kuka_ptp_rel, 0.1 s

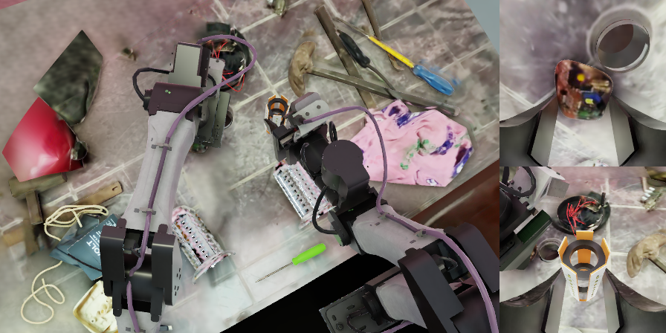R joints 1 81 15 56 -5 -1, 366 -210 112, 98 10 -18, 10 -99 0, 40. L joints -35 149 134 -60 1 5, 431 -73 16, 20 -17 -96, -64 -77 0, 56. Camera 106 -20 985, 22 -12 -97, -46 -89 0

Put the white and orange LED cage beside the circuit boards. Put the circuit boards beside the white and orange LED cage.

R: PTP_REL {A1 -0.01, A2 -0.06, A3 0.01, A4 -0.09, A5 -0.01, A6 -0.02}
R: GRIP(25.8)
L: PTP_REL {A1 0.00, A2 -0.19, A3 0.02, A4 -0.13, A5 -0.01, A6 0.00}
L: GRIP(42.4)
